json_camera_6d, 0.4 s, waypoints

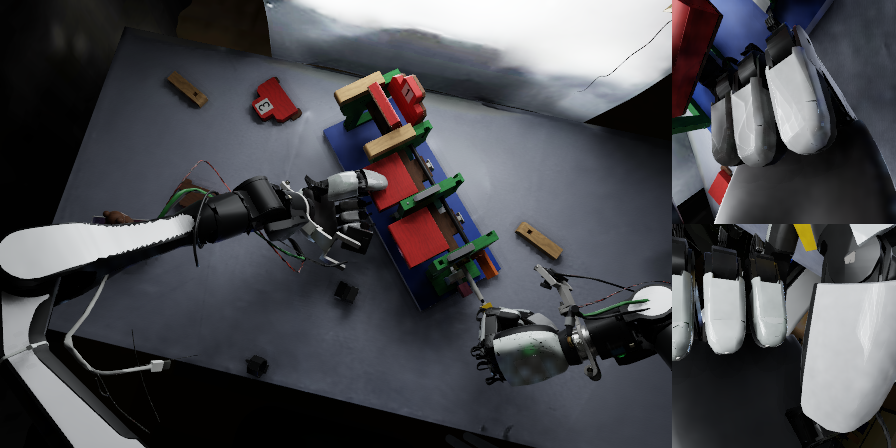R 250 159 877, -3 19 98, 89 -45 11, 14, tips 44 94 69, 47 53 74, 26 78 11, 41 75 -2, 54 74 -18. L 73 -64 915, 66 -73 17, 3 25 97, 17, tips 40 -93 74, 40 -48 76, 23 -72 15, 36 -75 1, 52 -72 -12. Camera 985, 0 -24 -97
{"right": {"position": [0.250, 0.159, 0.877], "rotation": [-0.463, -0.873, 0.153, 0.886, -0.450, 0.113], "gripper": 0.014, "thumb": [0.044, 0.094, 0.069], "index": [0.047, 0.053, 0.074], "middle": [0.026, 0.078, 0.011], "ring": [0.041, 0.075, -0.002], "little": [0.054, 0.074, -0.018]}, "left": {"position": [0.073, -0.064, 0.915], "rotation": [0.748, 0.637, -0.185, 0.027, 0.249, 0.968], "gripper": 0.017, "thumb": [0.040, -0.093, 0.074], "index": [0.040, -0.048, 0.076], "middle": [0.023, -0.072, 0.015], "ring": [0.036, -0.075, 0.001], "little": [0.052, -0.072, -0.012]}}

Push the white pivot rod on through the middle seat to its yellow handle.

{"right": {"position": [0.244, 0.147, 0.878], "rotation": [-0.459, -0.878, 0.139, 0.888, -0.446, 0.112], "gripper": 0.000, "thumb": [0.044, 0.094, 0.069], "index": [0.047, 0.053, 0.074], "middle": [0.026, 0.078, 0.011], "ring": [0.041, 0.075, -0.002], "little": [0.054, 0.074, -0.018]}, "left": {"position": [0.073, -0.064, 0.915], "rotation": [0.748, 0.637, -0.185, 0.027, 0.249, 0.968], "gripper": 0.000, "thumb": [0.040, -0.093, 0.074], "index": [0.040, -0.049, 0.076], "middle": [0.023, -0.072, 0.015], "ring": [0.036, -0.075, 0.001], "little": [0.052, -0.072, -0.012]}}
